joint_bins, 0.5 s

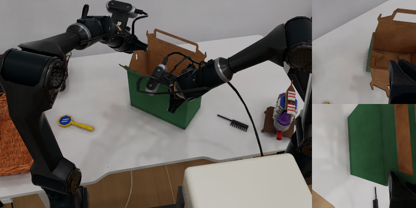R joints 68 102 -56 -57 50 51, 257 -34 235, 63 -4 -77, 64 -55 55, 2. L joints -28 91 -65 -9 23 10, 385 82 318, 56 -38 -74, -55 -83 1, 8. Camera -399 157 989, 63 -12 -77, -19 -98 0

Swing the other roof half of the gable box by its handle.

128 129 128 128 128 129 0 116 165 84 147 135 104 0
